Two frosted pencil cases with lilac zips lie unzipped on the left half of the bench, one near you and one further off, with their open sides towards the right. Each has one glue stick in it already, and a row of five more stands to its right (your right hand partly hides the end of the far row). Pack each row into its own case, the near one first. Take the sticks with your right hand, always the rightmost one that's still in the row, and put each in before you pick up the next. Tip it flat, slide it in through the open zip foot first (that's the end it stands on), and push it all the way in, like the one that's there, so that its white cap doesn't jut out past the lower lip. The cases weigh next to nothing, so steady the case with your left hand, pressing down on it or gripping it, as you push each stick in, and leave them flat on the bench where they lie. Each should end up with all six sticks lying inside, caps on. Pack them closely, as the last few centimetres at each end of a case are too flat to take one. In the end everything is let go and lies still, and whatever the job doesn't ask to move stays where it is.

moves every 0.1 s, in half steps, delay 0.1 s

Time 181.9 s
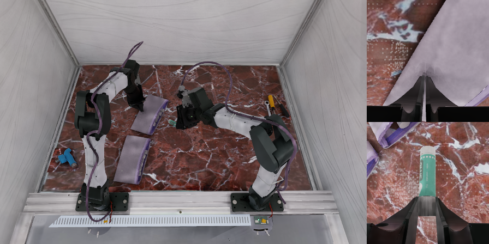C560 R496720374434567533571541557018 L454730402515597520597481516000

R460462516569456515490 L499510499
R460464513569456515490 L500510497
R460468507566456515490 L500510497
R462476503559458513490 L499510499
R462480500552462511490 L499510499
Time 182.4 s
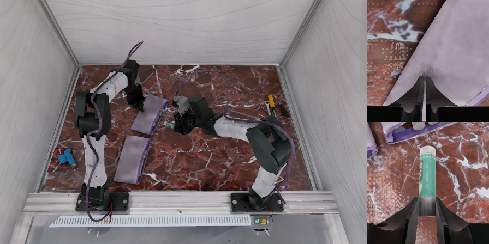C560 R493723374425557533554524581018 L454730402515597520597481516000

R467478503542472510490 L499510499
R472488499532476508490 L499510499
R475496496528480506490 L499510499
R479498495522482506490 L499510499
R479502492520484506490 L500510497
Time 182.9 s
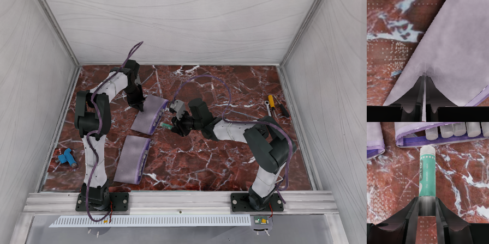C560 R489722373420551530542512590018 L454730402515597520597481516000

R479500492518486505490 L500510497
R480498494517488506490 L497510497
R482498492515488505490 L497510497
R483500494514490506490 L499510499
R486496497514490506490 L500510497
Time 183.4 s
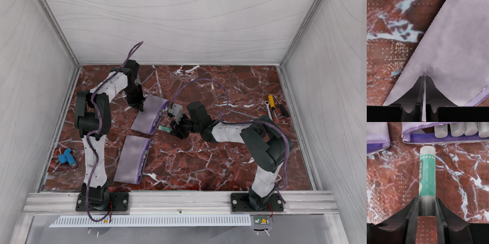C560 R488725371419552528537509592018 L454730402515597520597481516000

R486494500513492507490 L499510499
R487490501511492506490 L500510497
R487488501513494507490 L499510499
R487486501511494506490 L499510499
R489486503511494506490 L499510499
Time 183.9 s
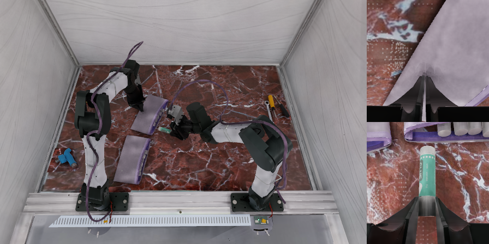C560 R487726371419551527536508593018 L454730402515597520597481516000

R489488503511496506490 L499510499
R491490503508496506490 L499510499
R494492503506498503490 L499510496
R497494503 L499510499
R497496503 L497510497
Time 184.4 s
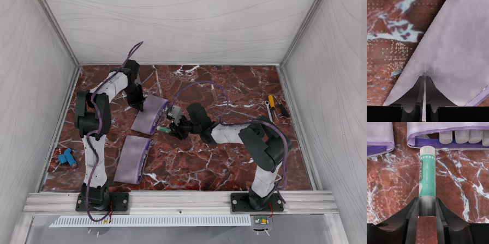C560 R486725371417548527533505594018 L454730402515597520597481516000

L500510497
L497510497
L497510497
L497510497
L499510499
R502486528506510500490 L500510497
R506474550508516500490 L500510497
R505470558511518500490 L499510496
R497484541507512502490 L499510496
R495504518503504503490 L499510499
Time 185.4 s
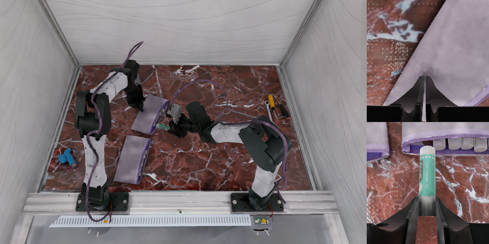C560 R485722373417547530535502594018 L454730402515597520597481516000

R497516508 L500510497
R496516501499500501490 L499510499
R497514497 L499510499
R499512493499498501490 L499510499
R499516490 L500510497
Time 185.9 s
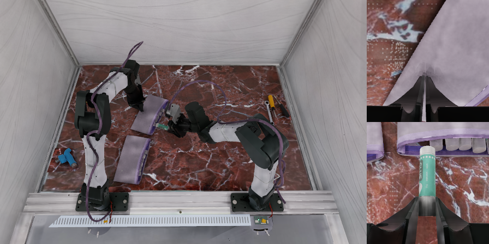C560 R485725374417547531535502593018 L454730402515597520597481516000

R500516489 L499510499
R502520484494498500490 L497510497
R503520483493496498490 L499510499
R503522480493496498490 L499510496
R503522480493496498490 L500510497
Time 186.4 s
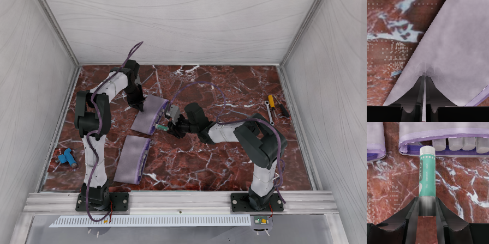C560 R484726374417547529534502594018 L454730402515597520597481516000

R503520483493498498490 L499510499
R505516487 L499510499
R505512490 L499510499
R505512490 L500510497
R506512492 L497510497
R506510492 L497510497
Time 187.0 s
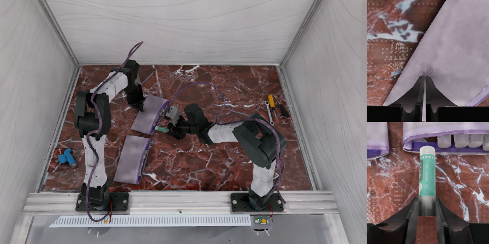C560 R484728372417548528533503594018 L454730402515597520597481516000

R503506494 L499510499
L499510496
L497510497
L499510496
L499510499
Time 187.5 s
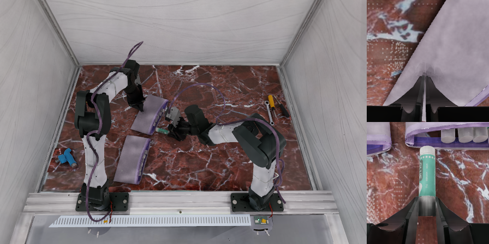C560 R484729371417549527533505594018 L454730402515597520597481516000

L499510496
L500510497
R492490518506506500490 L499510499
R485480536510510502490 L497510497
R478480538510510502490 L497510497
R469478537511508503490 L500510497
R466482534511506506490 L499510496
R467490532511504506490 L500510497
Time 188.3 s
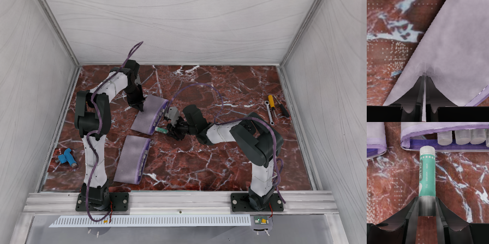C560 R483730373417549528535504594018 L454730402515597520597481516000

R472494532510506505490 L499510496
R471490533508506503490 L500510497
R465478539508506506490 L499510496
R459476541508506506490 L499510496
R453476544508506506490 L500510497
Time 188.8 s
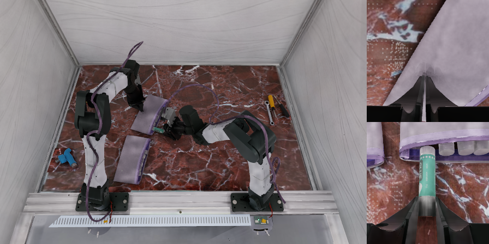C560 R479732374416547528534504594018 L454730402515597520597481516000

R451476547510506507490 L497510497
R452478542510506507490 L499510499
R458478537508506506490 L499510499
R467476532508504506490 L499510496
R472476526507502504490 L497510497
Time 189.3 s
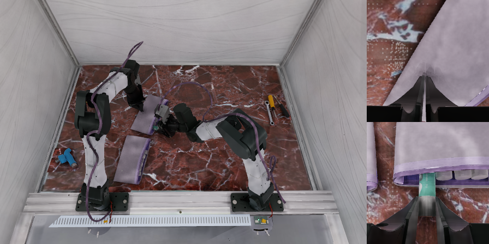C560 R472732378415545529534504594018 L454730402515597520597481516000

R488462522511500506517 L497510497
R501448518514496506517 L497510497
R514448515514498506515 L499510496
R522450509514498506500 L500510497
R538452503514500506500 L497510497
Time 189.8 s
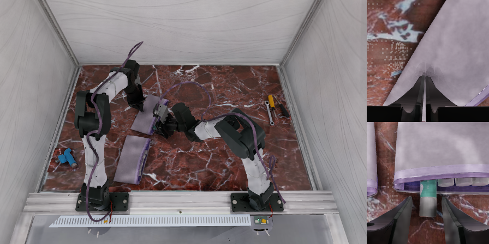C560 R471732379415544528533504594034 L454730402515597520597481516000

R545454501514502506500 L500510497
R541454503511502506500 L497510497
R532456508511504506500 L499510496
R507472516508506503472 L499510496
R487492521503508500472 L499510496
